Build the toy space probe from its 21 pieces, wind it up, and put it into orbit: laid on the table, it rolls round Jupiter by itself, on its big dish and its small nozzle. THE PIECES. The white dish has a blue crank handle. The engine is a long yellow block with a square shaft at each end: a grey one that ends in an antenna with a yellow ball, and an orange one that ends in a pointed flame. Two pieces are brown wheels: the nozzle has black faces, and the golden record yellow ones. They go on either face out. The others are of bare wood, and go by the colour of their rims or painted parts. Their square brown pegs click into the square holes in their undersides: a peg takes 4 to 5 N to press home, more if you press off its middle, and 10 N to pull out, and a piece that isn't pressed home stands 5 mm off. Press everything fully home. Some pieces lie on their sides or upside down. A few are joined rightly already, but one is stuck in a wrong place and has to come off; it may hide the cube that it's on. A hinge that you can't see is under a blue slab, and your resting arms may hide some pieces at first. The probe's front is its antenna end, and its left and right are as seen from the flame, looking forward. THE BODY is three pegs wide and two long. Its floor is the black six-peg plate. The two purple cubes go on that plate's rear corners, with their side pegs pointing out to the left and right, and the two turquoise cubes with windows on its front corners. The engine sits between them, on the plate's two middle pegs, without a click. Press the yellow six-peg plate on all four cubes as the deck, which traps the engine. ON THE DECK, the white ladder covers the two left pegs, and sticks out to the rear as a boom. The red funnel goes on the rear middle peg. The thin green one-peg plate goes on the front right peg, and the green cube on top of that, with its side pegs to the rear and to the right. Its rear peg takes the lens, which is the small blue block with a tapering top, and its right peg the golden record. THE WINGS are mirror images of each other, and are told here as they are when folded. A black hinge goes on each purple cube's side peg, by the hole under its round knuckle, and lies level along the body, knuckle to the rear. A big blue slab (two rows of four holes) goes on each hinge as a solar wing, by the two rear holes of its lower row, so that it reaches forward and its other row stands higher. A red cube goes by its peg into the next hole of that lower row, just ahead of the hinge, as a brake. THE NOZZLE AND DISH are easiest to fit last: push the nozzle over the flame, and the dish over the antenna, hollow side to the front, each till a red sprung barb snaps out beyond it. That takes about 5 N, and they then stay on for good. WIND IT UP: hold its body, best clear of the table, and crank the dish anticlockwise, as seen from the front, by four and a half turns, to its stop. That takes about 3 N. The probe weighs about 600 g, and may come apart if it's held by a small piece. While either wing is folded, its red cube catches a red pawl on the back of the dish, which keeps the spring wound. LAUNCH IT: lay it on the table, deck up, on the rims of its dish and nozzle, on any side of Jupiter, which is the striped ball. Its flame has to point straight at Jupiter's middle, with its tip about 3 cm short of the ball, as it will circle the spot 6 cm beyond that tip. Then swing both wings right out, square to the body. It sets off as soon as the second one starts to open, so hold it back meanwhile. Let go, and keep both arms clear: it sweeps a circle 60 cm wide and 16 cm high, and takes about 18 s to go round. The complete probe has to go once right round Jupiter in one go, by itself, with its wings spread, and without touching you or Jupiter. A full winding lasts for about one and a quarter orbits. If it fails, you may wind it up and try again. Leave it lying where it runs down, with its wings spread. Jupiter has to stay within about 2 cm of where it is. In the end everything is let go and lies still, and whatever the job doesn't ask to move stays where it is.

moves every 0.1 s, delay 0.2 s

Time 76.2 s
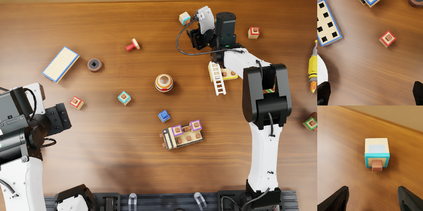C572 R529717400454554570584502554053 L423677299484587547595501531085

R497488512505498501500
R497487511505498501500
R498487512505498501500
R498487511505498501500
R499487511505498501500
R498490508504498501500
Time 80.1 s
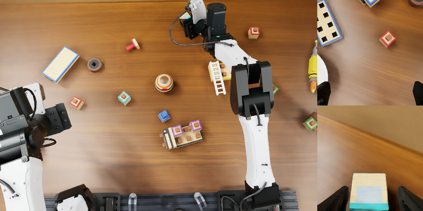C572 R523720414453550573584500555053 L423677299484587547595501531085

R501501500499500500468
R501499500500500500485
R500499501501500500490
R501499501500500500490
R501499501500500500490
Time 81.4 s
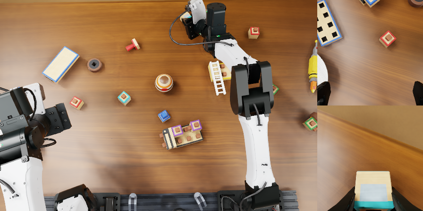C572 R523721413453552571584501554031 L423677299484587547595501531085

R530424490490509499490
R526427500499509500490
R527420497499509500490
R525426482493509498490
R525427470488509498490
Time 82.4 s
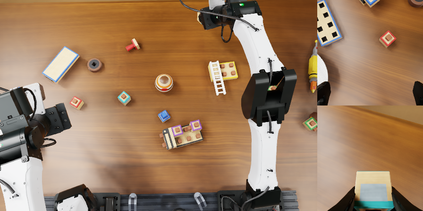C572 R537699395469584545591512539031 L423677299484587547595501531085

R521456469493508497490
R519459471495507497490
R520464472495507497490
R521470467493508497490
R520474469493507497490
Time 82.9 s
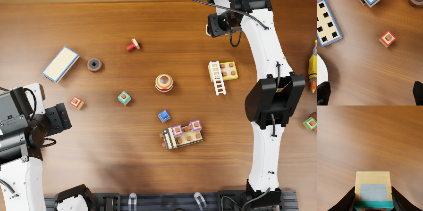C572 R544695380477593529594513531031 L423677299484587547595501531085

R521480468492507497490
R521488463490507496490
R519491466490507496490
R519497463489507496490
R519502462488507496490
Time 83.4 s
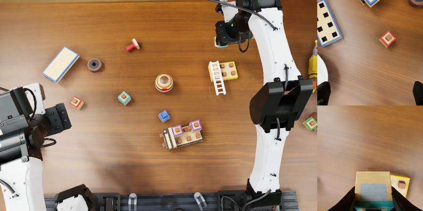C572 R550694367484598512596513523031 L423677299484587547595501531085

R518502462488506496490
R517504462488506495490
R517506461488506495490
R516506461488506495490
R517506459487506495490
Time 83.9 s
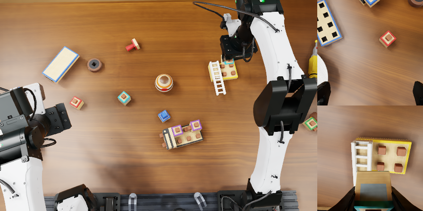C572 R556701354490599493598511516031 L423677299484587547595501531085

R517507458487505495490
R516507457487505495490
R515506456487505495490
R515504455487505495490
R515504455487504494490
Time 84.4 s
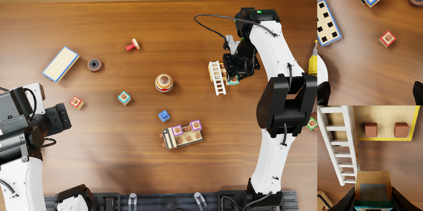C572 R561709338496596472599507510032 L423677299484587547595501531085

R515503455487504494490
R513502457488504495490
R512501461490504495490
R511498468492503496490
R508500477496503497490
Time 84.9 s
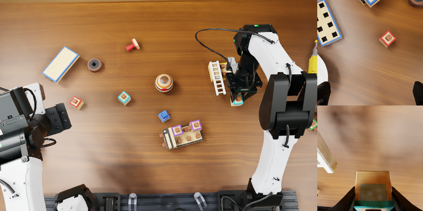C572 R565715323500588453600503507032 L423677299484587547595501531085

R507502483498502497490
R506503486499502498490
R505502489
R505501490
R504502491
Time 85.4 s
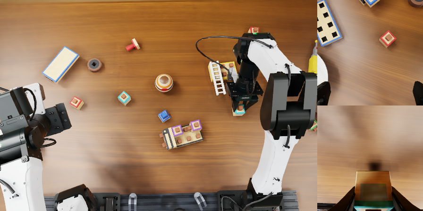C572 R567719318502586448600502506032 L423677299484587547595501531085

R504503492
R504504492
R504503492
R504501491
R504500491
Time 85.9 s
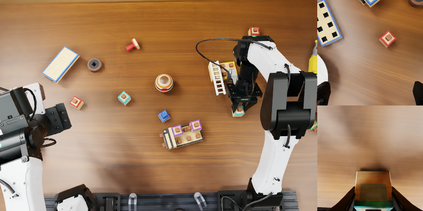C572 R567721318502586450600501506032 L423677299484587547595501531085

R504500490
R504500490
R503500491
R502500494
R502500495
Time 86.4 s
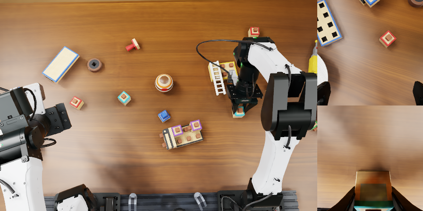C572 R567721317502586449600501505032 L423677299484587547595501531085

R502500496
R502500496
R502500497
R501500498
hold
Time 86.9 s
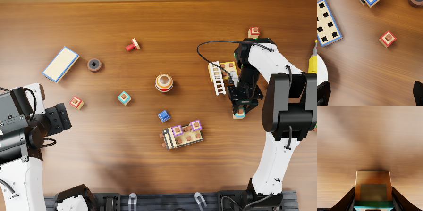C572 R567721316502586449600501504032 L423677299484587547595501531085

hold
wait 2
R501500500500500499523
R500500500500500499523
R500499502500500500514
R498499504
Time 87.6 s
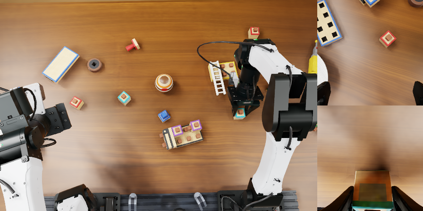C572 R568721315503585448600500504053 L423677299484587547595501531085

R498499504
R498499504
R498489510
R497480516502500501500
R496470523503500501500
R495465524503500501500
R494468518511500502500
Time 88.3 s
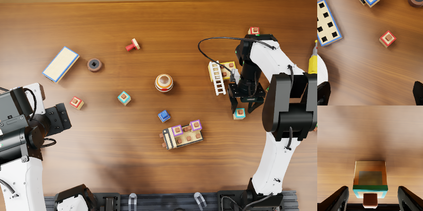C572 R568714318503586448600499504053 L423677299484587547595501531085

R494474509518500503500
R494477499522500504500
R494474493523499504500
R495481489522499503500
R496489486520499502500
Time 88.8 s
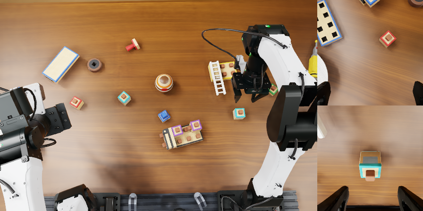C572 R568704322502595470600499504053 L423677299484587547595501531085

R498496483519499501500
R499500483519499501500
R499500487512499501500
R498503491505499501500
R498508497
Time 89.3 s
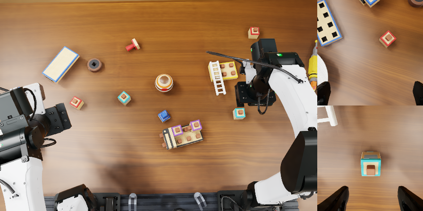C572 R568702317501600497600499504053 L423677299484587547595501531085

R498510497
R498510497
R498510497
R498511497
R498510497
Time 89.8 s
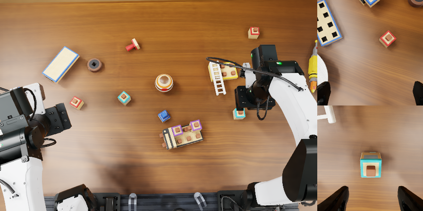C572 R568705317501600499600499503053 L423677299484587547595501531085

R498507496
R498506496
R498505497
R498504498
R498504498
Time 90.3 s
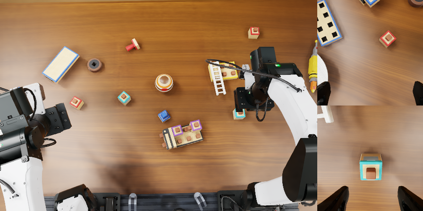C572 R568706317501600500600499503053 L423677299484587547595501531085

R498504498
R498504498
R499502498
R499501499
hold
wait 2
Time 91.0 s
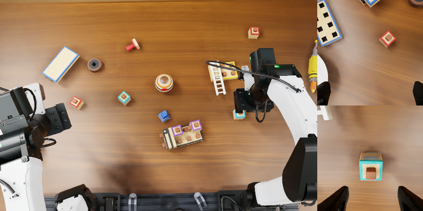C572 R568707317501600499600499504053 L423677299484587547595501531085

R499509500
R498517500
R498515498
R498516497498500501500
R498516499
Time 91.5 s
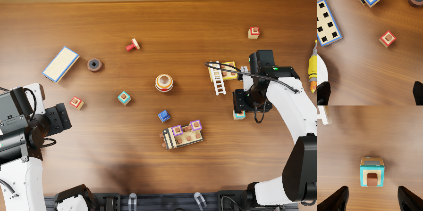C572 R568710317500600500600500504053 L423677299484587547595501531085

R498516498
R499514497
R499511498
R499511499
R499510499
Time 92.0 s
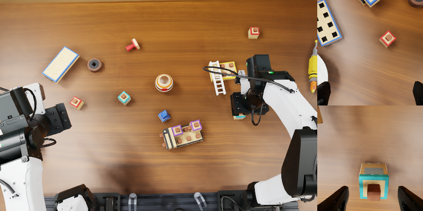C572 R567715317499600500600501504053 L423677299484587547595501531085

R499510498
R499510498
R499508498
R499505498
R499503499
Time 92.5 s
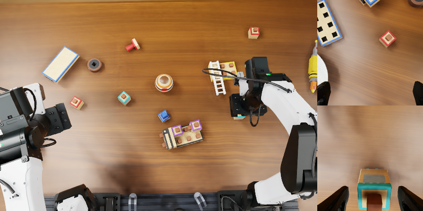C572 R567719317499600500600501504053 L423677299484587547595501531085

R499503499
R499503499
R499503499
R499502499
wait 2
R499500500500500501468
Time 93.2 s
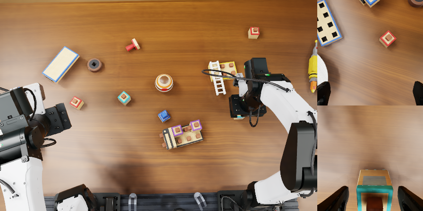C572 R567720317499600499600501504053 L423677299484587547595501531085

R500500500500500501468
R500500500500499500484
R500500500500500500490
R500500500500500500490
R500500500500500500490
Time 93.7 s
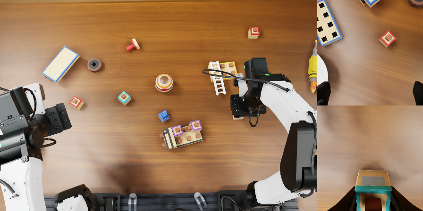C572 R567720316499600499600501504032 L423677299484587547595501531085

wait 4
R500485503502500500490
R500471505503500500490
R490456505504499500490
R480443512509498501490
R470446510510497501490
R464456504509496502490
R463466499506497502490
R463474493504498503490
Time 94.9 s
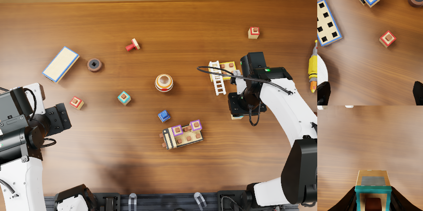C572 R559707313499600497599501510032 L423677299484587547595501531085

R463478489504498503490
R465481486503498503490
R465482483503498503490
R464485480502497503490
R467486479502498502490
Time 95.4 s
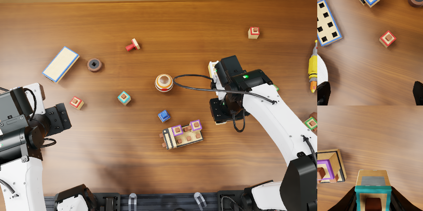C572 R545703307497600496598503519032 L423677299484587547595501531085

R469491475501498502490
R473495474501498502490
R476498474500498502490
R484497482
R489502490502501502490
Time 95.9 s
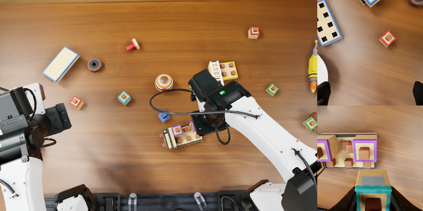C572 R532702296497600495596504528031 L423677299484587547595501531085

R493506495503501501490
R494507495
R495506496502500500490
R497504497
R500503500
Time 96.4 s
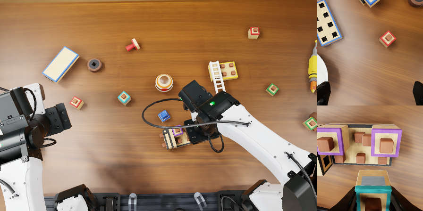C572 R529706293496600495596505529031 L423677299484587547595501531085

R502503503502501499490
R502504505503501499490
R504505506503500498490
R505505505
R504503504
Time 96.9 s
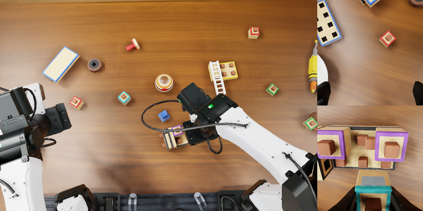C572 R528708293495600496596506529031 L423677299484587547595501531085

R504501503
R504500503
R504500504
R504500504
R504499503
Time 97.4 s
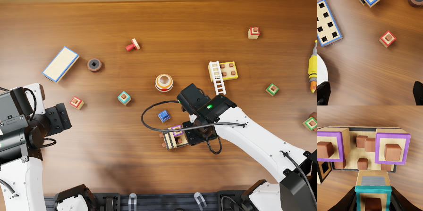C572 R528709293496600496596505529031 L423677299484587547595501531085

R503499502
R502499502
hold
hold
hold
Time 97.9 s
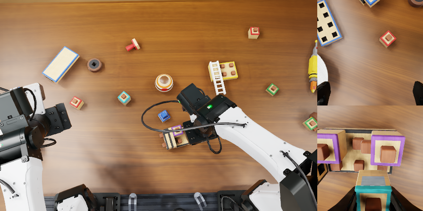C572 R529709294498600498595503530031 L423677299484587547595501531085

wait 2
R499502500
R499504501
R499506501
R499508500
R501508501
R503508501499501499490
R505506502500501498490
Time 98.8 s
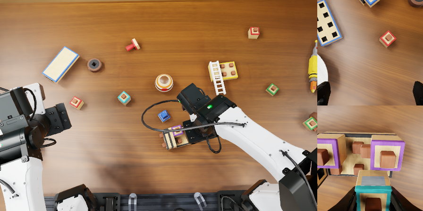C572 R529710295497600499596503529031 L423677299484587547595501531085

R506505502
R506504503500501498490
R506504502
R504504501
R503504501500500498490
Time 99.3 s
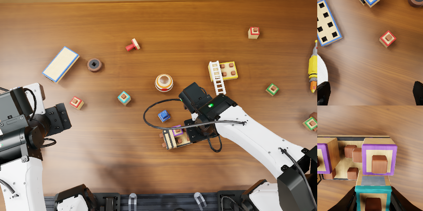C572 R531711297498600499596502528031 L423677299484587547595501531085

R502504500
R501504500
R501503500
R501503500
R500502500
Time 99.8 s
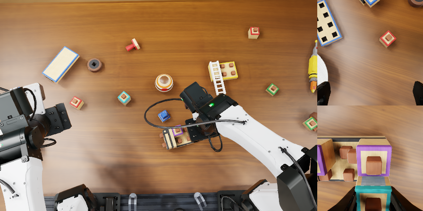C572 R531712297499600500596501528031 L423677299484587547595501531085

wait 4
R497500498
R495500496500498500490
R497500498
R499500499500500500490
hold
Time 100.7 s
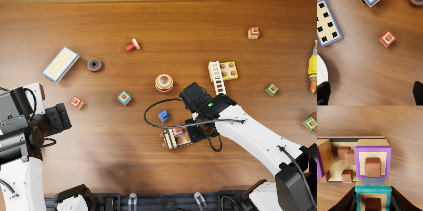C572 R531712297500600500596500528031 L423677299484587547595501531085

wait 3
R500502499499500500490
R501504499498500499490
R501506498
R501506498497500499490
R500505499
R499504500
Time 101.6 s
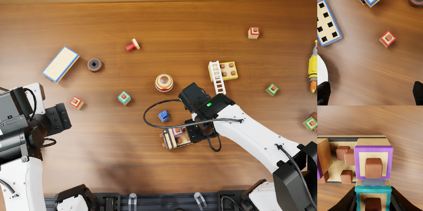C572 R531713297501600498596500528031 L423677299484587547595501531085

R498502501500500501490
R497501502
R498501501
R499501499499500500490
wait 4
R501504497500501501490
R503507495
R505509493
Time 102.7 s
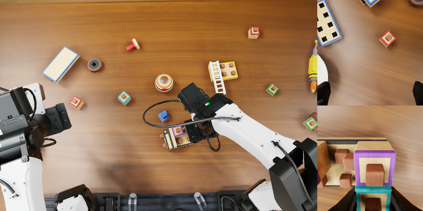C572 R532715296502600497596499528031 L423677299484587547595501531085

R506509491498501500490
R506511489497500498490
R507512488495500498490
R507512488495500497490
R507512488495500497490
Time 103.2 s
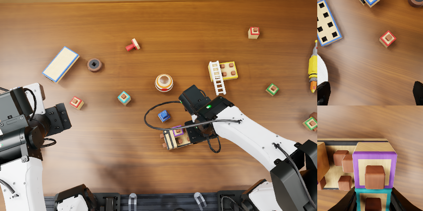C572 R532716296500600499596500528031 L423677299484587547595501531085

R507512488495500498490
R507512488495501498490
R505509491497500498490
R503506493498500499490
R501503496499500500490
R500500499501501501490
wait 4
R500500499500501501523
R500500499500501501523
R500499499500501501514
hold
R499498500
R498498501
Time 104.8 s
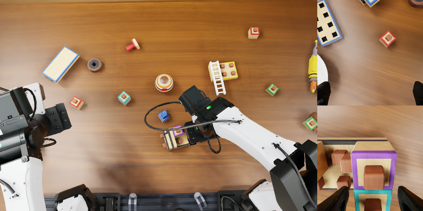C572 R532716296501600499596500528053 L423677299484587547595501531085

R496484502502500502500 L509500511497496494491
R494470503503499503500 L519501523494493488491
R493471506504499503500 L516497522496492489495
R494465514506501507500 L518498524496489489488
R500462514504503507500 L523496526495487489488
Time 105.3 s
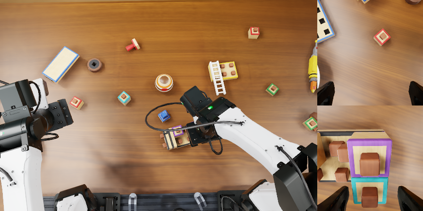C572 R533712295500600499596500527053 L426679304490591540594496534076

R501463513504503507500 L522497527496488490494
R510467519507505508500 L524502526494486490487
R521473519508506507500 L527503525493485491487
R527475518508507506500 L528504526493486492494
R529476517509506504500 L529508524492485493485
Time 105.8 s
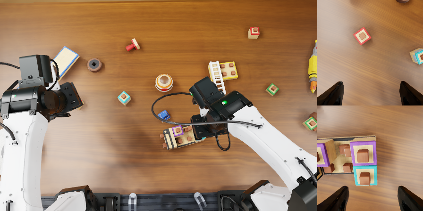C572 R537702300494600505598505519053 L436681314498595530589487545053

R530478516509505503500 L531509523491484494485
R532479516510505502500 L534511523491484495493
R522485510507502501500 L523507516494487497500
R523485507507502500500 L523508513495487498500
R527485507508503499500 L527509514494487499500
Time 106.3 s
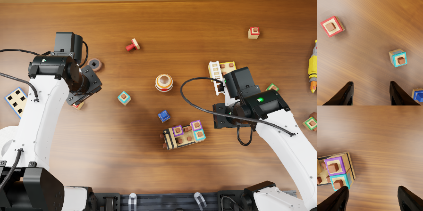C572 R549695306491598517599508507053 L449687322503599516580488558038

R535482508509506499500 L534514517492486500500
R525487505507503499500 L524512512493488500500
R527488502507503498500 L523514509494488501500
R532487501508504497500 L527514510495488502500
R538484500509507496500 L533519510493488503500
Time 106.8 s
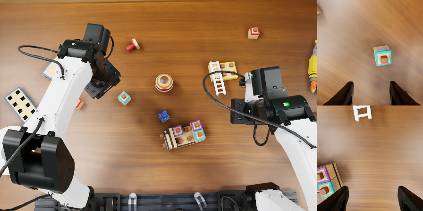C572 R560689309493596527600507499053 L459692327503600507572493569038

R538482498510507495500 L524523506494490503500
R535484496509506495500 L512521505497492502500
R532486495508505495500 L504516503500494502500
R526489496507503496500 L502515502500496502500
R521491495505502496500 L499515496498497503500
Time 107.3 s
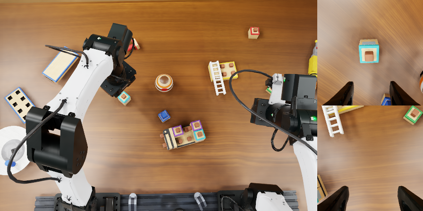C572 R575683308501591540599505486053 L469699330503600502566497575038

R516493495504501496500 L498513494497498503500
R513494496503501497500 L498511494497499503500
R511495496502501497500 L499510495497499503500
R510496497502501498500 L499510495497499503500
R509496497502500498500 L499510495497500503500
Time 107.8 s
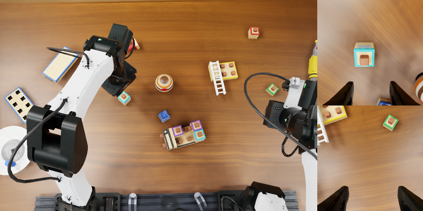C572 R582680307507589545598503480053 L469700330503600502565496576038

R509496497502500498500 L499508496497500502500
R508495497503500498500 L499504498
R505496498 L499502499
R502498499
hold
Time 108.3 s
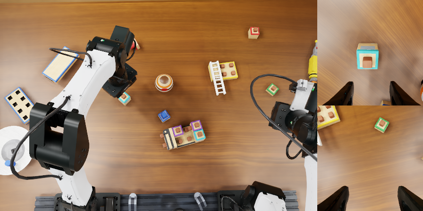C572 R586678305510587548597501477053 L468702329501600500564500576038

hold
hold
hold
hold
hold
hold
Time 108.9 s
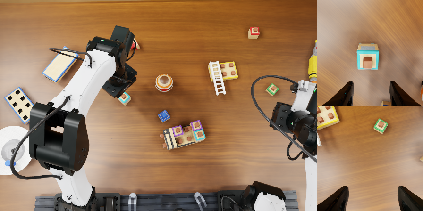C572 R586678305510587548598501478053 L468702329501600500564500576038

hold
L499508500
L497516500500502500500
L495521500
L494520500
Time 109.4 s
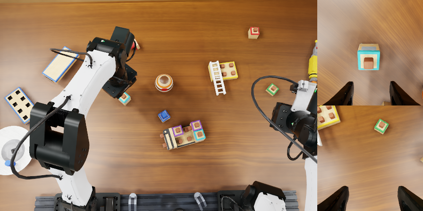C572 R586678305510587549598501479053 L468705329500600500564500576038

L495512500
L495510501
L494509503501500500500
L493508503
L494508503
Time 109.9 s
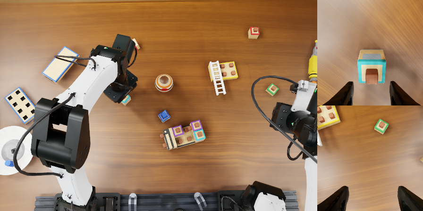C572 R586678305510587549598501479053 L468711328500600499565501576038

L495508503
L498505502
L501502501
L502500502
L502499503
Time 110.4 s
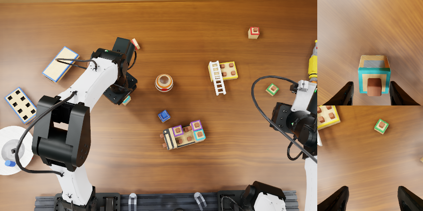C572 R586678305510587549598501479053 L467714328500600498565501576038

L500499503
L500499503
L500499503
L500499503
L500499503
L500499502
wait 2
L500499501500500500468
L500499501500500500468
